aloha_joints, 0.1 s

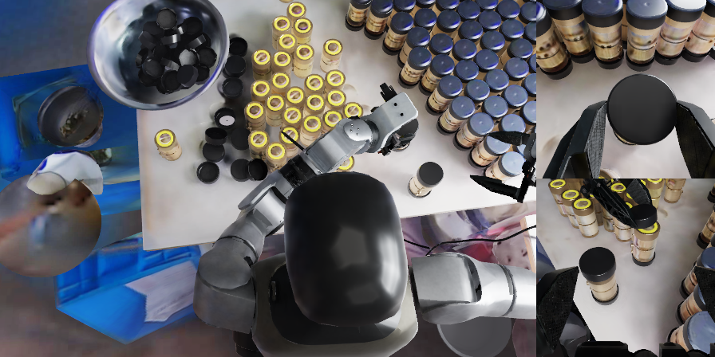R joints 7 -76 -5 32 59 -15 86, 218 -300 160, 47 77 -44, 85 -53 -1, 82. L joints -60 -9 -36 22 -15 52 -17, 307 -189 107, 33 -77 -55, -91 -41 1, 42. Camera -40 78 949, 29 -1 -96, -5 -100 -1
[-1.040, -0.155, -0.624, 0.376, -0.262, 0.904, -0.292, 0.52, 0.119, -1.324, -0.094, 0.552, 1.028, -0.266, 1.496, 0.99]

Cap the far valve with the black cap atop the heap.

[-1.042, -0.165, -0.627, 0.447, -0.254, 0.847, -0.297, 0.39, 0.119, -1.324, -0.094, 0.552, 1.028, -0.266, 1.495, 1.00]
